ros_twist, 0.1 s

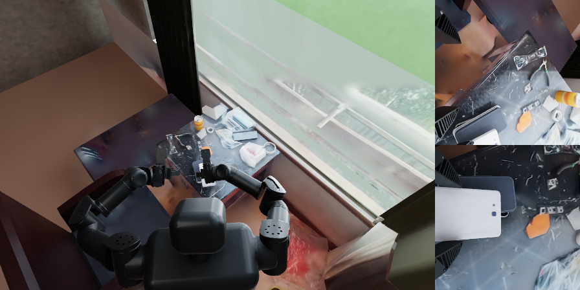R 538 -26 65, 45 7 -89, 11 -99 -2, 76. L 526 176 157, 56 -10 -82, -18 -98 0, 87. Camera -170 -42 1420, 55 -3 -83, -7 -100 0

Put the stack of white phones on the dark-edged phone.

right_twist: {linear: {x: 0.037, y: 0.032, z: 0.015}, angular: {x: 0.00, y: -0.03, z: 0.18}}
right_gripper: {position: 0.059}
left_twist: {linear: {x: 0.000, y: 0.000, z: 0.000}, angular: {x: 0.00, y: 0.00, z: 0.00}}
left_gripper: {position: 0.088}
